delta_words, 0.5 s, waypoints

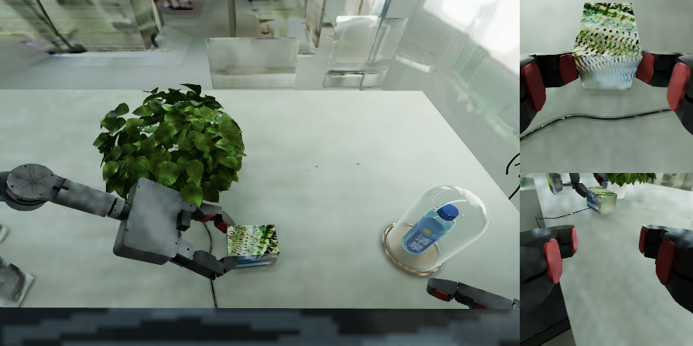R 383 616 124, -82 34 46, 49 1 87, 106. L -79 651 304, 71 70 7, 10 0 -100, 61. Base. Head 0 49. Camera 747, 0 75 66, 100 0 0

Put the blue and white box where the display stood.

R right 0 tipaway 0 close 1 L right 115 down 4 away 14 ccw 1 close 11 E500499
